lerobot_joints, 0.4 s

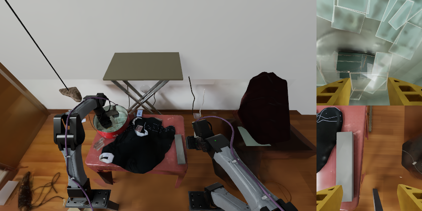R joints 20 60 50 -52 8 14, 245 -248 148, 48 2 -88, 5 -100 1, 61. L joints 1 126 102 -66 3 53, 421 310 47, 0 -5 -100, -79 -61 3, 39. Camera -91 -66 830, 66 3 -75, 2 -100 -2
{"right_j1.pos": 19.6, "right_j2.pos": 60.5, "right_j3.pos": 50.0, "right_j4.pos": -51.8, "right_j5.pos": 8.2, "right_j6.pos": 14.5, "right_grip.pos": 65, "left_j1.pos": 0.9, "left_j2.pos": 125.5, "left_j3.pos": 101.8, "left_j4.pos": -66.5, "left_j5.pos": 2.6, "left_j6.pos": 53.4, "left_grip.pos": 42}

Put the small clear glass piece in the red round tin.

{"right_j1.pos": 19.6, "right_j2.pos": 60.5, "right_j3.pos": 50.0, "right_j4.pos": -51.5, "right_j5.pos": 8.2, "right_j6.pos": 14.5, "right_grip.pos": 67, "left_j1.pos": 1.1, "left_j2.pos": 126.4, "left_j3.pos": 98.4, "left_j4.pos": -60.0, "left_j5.pos": 4.0, "left_j6.pos": 54.5, "left_grip.pos": 37}
